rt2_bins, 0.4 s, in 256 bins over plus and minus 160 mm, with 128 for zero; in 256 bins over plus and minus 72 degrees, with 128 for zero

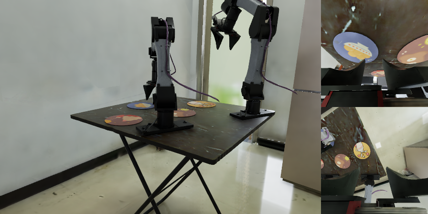R 273 -273 317, 50 0 -86, -1 -100 -1, 87. L 346 122 48, 3 2 -100, -89 -46 -3, 57. Camera -736 627 289, 87 -44 -23, -45 -89 1

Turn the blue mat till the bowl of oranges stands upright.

0 128 128 128 128 128 128 0 129 127 127 128 128 132 91
